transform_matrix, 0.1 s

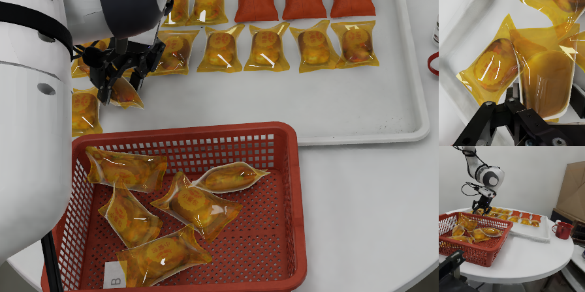R 657 213 30, -18 35 -92, 77 -53 -36, 60. Camera -97 -209 855, 61 21 -76, 19 -97 -12
matrix: 0.616 0.767 -0.181 0.657 0.768 -0.533 0.355 0.213 0.175 -0.358 -0.917 0.030; gripper: 0.060

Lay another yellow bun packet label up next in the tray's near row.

matrix: 0.626 0.763 -0.160 0.661 0.753 -0.539 0.376 0.217 0.201 -0.356 -0.913 0.033; gripper: 0.019
